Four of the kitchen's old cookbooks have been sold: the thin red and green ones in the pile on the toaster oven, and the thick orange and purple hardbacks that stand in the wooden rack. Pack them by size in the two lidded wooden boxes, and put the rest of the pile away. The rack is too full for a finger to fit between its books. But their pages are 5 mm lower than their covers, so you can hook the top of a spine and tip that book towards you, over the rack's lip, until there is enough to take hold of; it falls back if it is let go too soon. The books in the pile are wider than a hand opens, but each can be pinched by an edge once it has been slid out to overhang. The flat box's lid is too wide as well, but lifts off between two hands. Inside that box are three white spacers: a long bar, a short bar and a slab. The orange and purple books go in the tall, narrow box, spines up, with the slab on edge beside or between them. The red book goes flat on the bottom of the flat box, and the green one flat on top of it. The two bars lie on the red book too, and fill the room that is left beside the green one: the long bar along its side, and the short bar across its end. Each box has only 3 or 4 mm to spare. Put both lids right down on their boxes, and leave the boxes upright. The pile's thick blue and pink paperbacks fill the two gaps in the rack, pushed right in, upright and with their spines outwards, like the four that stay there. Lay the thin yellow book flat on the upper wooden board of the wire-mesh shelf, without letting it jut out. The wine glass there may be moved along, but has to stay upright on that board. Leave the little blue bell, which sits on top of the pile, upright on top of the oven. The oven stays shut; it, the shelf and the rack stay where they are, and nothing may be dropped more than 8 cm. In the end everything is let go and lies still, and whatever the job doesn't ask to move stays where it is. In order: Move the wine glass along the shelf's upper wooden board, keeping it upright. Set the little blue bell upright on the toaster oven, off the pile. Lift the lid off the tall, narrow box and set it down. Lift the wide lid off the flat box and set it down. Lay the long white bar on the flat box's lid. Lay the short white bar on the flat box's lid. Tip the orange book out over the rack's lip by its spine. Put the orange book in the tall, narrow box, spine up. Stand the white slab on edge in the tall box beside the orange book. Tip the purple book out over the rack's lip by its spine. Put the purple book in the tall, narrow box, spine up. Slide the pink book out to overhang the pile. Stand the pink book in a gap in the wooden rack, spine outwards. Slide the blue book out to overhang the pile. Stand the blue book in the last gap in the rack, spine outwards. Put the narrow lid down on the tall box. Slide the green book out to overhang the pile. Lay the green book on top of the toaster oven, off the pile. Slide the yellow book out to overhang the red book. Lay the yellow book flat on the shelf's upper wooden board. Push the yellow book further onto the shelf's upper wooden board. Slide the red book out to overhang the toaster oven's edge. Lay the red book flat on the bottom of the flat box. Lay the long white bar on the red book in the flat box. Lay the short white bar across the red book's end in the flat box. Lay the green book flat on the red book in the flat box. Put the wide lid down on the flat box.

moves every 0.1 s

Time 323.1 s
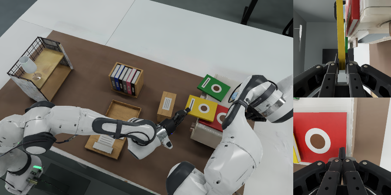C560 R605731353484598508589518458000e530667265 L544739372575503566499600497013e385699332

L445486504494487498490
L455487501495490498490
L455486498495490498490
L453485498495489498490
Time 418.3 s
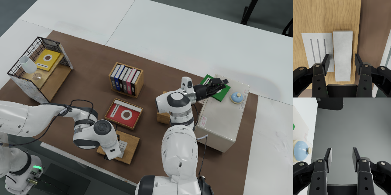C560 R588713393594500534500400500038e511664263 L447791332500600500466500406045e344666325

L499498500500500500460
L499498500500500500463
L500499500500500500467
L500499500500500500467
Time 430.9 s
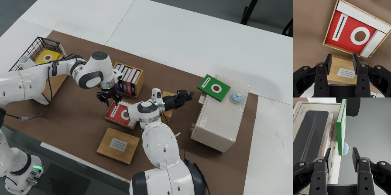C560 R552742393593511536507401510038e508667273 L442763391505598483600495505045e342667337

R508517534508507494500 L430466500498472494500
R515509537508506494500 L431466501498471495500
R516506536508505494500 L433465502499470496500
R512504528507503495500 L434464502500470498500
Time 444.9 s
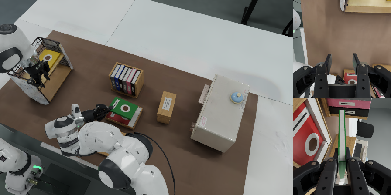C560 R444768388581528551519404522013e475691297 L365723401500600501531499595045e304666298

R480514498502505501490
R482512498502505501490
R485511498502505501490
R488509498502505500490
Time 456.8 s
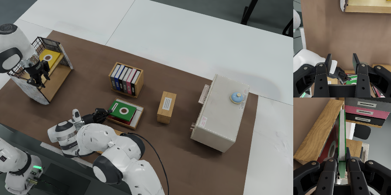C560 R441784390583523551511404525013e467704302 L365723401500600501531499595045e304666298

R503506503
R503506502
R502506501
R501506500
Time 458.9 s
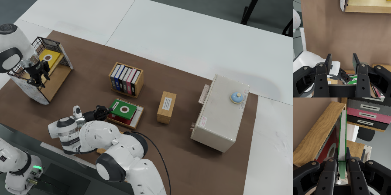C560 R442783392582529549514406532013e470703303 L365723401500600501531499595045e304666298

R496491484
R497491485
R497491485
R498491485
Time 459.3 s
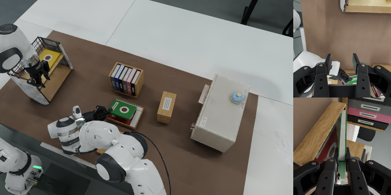C560 R441783391582530549514407533013e470702303 L365723401500600501531499595045e304666298

R498492486
R499493490
R501494495
R503494500
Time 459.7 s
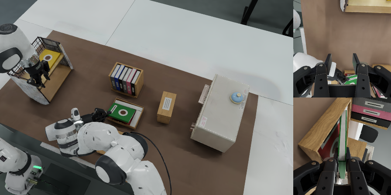C560 R440783387581533549515408536013e470700301 L365723401500600501531499595045e304666298

R504492505503501498490
R504491507503501498490
R503490506503501499490
R500492505503500499490
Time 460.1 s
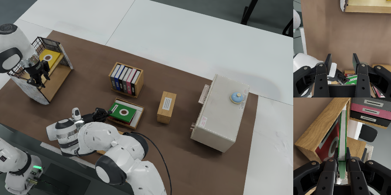C560 R441782388581532549515408536013e471699301 L365723401500600501531499595045e304666298

R499494504
R498496503
R498499502
R498500501
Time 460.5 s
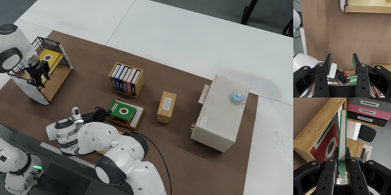C560 R441781388581531550514407534013e470699300 L365723401500600501531499595045e304666298

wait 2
R500502500
R500503500
R500503500
R500503500
R500503500
R500503500
R497499498501502503490
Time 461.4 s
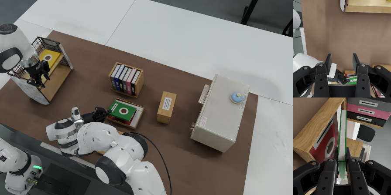C560 R441781388581530550514407534013e470699300 L365723401500600501531499595045e304666298

R495494496502502505490
R493495494502503507490
R493497492502504509490
R496499491501503508490
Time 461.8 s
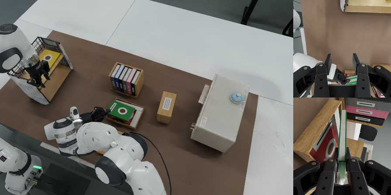C560 R439780388581532550519406529013e470699300 L365723401500600501531499595045e304666298

R499500492499503506490
R501501493498502504490
R502500494498502503490
R502500494498502503490
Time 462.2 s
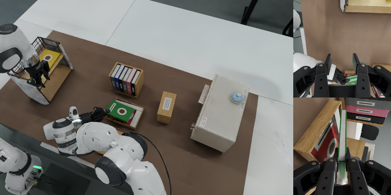C560 R438780388581533549521406528013e470699300 L365723401500600501531499595045e304666298

R502500494498502503490
R501500495498501503490
R501498496
R501498498
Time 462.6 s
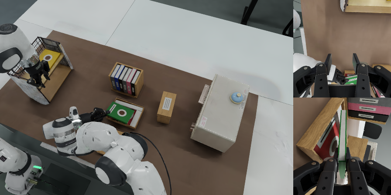C560 R438780386581535547523407529013e470698300 L365723401500600501531499595045e304666298

R502498500
R502499500
R502501500
R501501499
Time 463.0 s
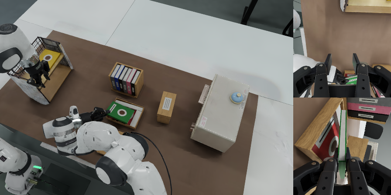C560 R439780387580536547524408530013e471698300 L365723401500600501531499595045e304666298

hold
hold
hold
hold
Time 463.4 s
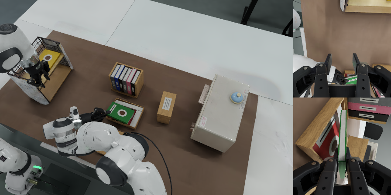C560 R439780386580536548524408530013e471697300 L365723401500600501531499595045e304666298

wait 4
R501502500499500501490
R501503500497500503490
R501503499497500503490
R502501499497500502490
R502500498
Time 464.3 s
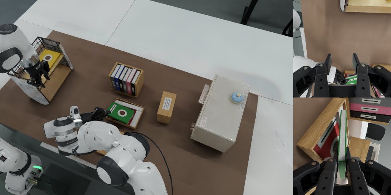C560 R439780387579539547526409531013e472697300 L365723401500600501531499595045e304666298

R501500498
R500500498
R500500498
hold
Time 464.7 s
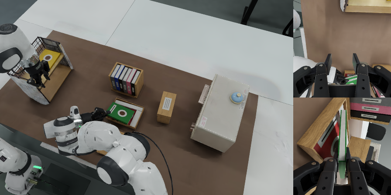C560 R439780386579539547526409532013e472696300 L365723401500600501531499595045e304666298

hold
hold
hold
hold
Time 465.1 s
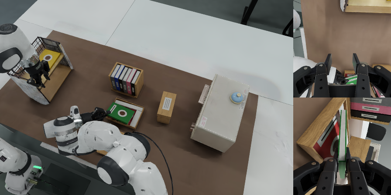C560 R439780386579539547526409533013e473696300 L365723401500600501531499595045e304666298

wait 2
R502501499
R505500498
R507500497500501500490
R506500498
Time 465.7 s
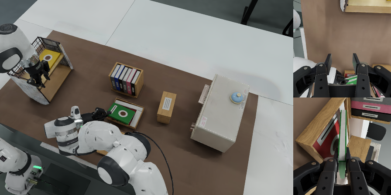C560 R440781386579539546526409533013e473696300 L365723401500600501531499595045e304666298

R503499499
hold
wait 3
R501503499500500498490
R501506499499499495490
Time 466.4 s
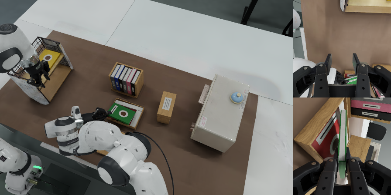C560 R441780385579539546526409533013e473695299 L365723401500600501531499595045e304666298

R501506499499499495490
R501508500499498493490
R500509501499497491490
R500508502499497491490
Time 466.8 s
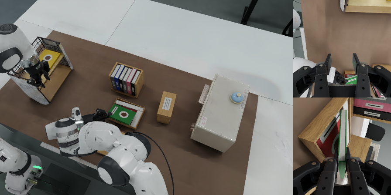C560 R441782384580538546523410536013e473695299 L365723401500600501531499595045e304666298

R499506504500498492490
R498504505501499494490
R498503506502500494490
R498502506502500495490
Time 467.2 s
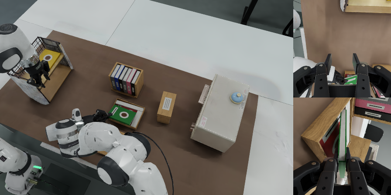C560 R442783384580537547520409537013e473696299 L365723401500600501531499595045e304666298

R498502506502500495490
R497502505501500496490
R496502504
R496501504
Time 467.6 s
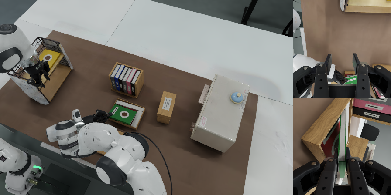C560 R442784385582533548516408536013e471698300 L365723401500600501531499595045e304666298

R496499503
R498498502
R499498500
hold
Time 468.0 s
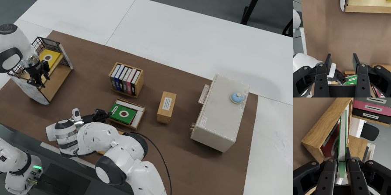C560 R441783386582533547516408536013e470699301 L365723401500600501531499595045e304666298

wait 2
R501500503
R502500506
R503500509
R504500512
R504501512
R504503512
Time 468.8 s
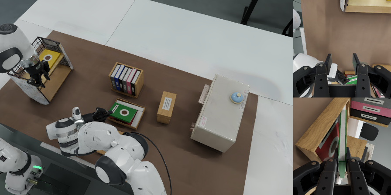C560 R442782387582533547516408536013e470699301 L365723401500600501531499595045e304666298

R504504512
R504505512
R503506510
R502506508
